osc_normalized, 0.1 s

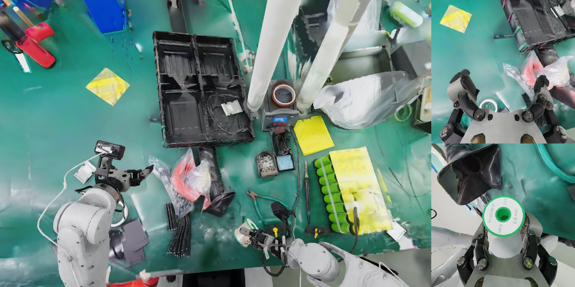R 228 -113 98, 23 66 -72, -36 -63 -69, 72. L 447 257 212, 70 -15 -70, -19 -98 1, 120. Camera 315 -5 972, 25 0 -97, 1 -100 0

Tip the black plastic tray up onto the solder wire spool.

[0.045, -0.051, 0.021, -0.003, -0.085, 0.060, 0.48, 0.047, -0.040, -0.003, 0.016, 0.021, 0.008, -1.00]
